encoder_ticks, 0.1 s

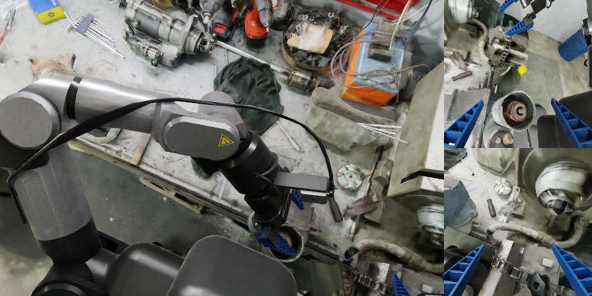R joints 49 -63 -78 -131 73 -78 74, 244 -415 230, 54 20 -82, 37 -93 2, 101. L joints 54 157 90 -112 -16 -43 -64, 226 -110 327, -25 -74 -62, -90 -5 42, 100. Camera 141 10 996, 25 11 -96, 40 -92 0
2606,1334,1163,554,2879,1161,2890,101,2664,3840,3068,773,1869,1563,1315,100

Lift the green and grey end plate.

2606,1334,1163,554,2879,1161,2890,101,2774,3798,3065,847,1979,1524,1179,101
